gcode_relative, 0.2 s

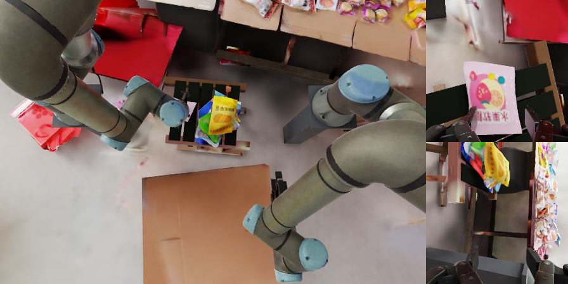R -254 -250 486, 94 0 -34, 34 0 94, 64. L 27 95 385, 36 2 -93, 89 -31 34, 64. Camera -304 -23 1426, 18 -1 -98, 0 -100 1

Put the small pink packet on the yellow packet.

T1 G91 G1 X0.0 Y0.0 Z0.0 A0.0 B0.0 C0.0 S63.7
T2 G91 G1 X4.0 Y10.5 Z0.4 A0.0 B10.3 C1.7 S64.4
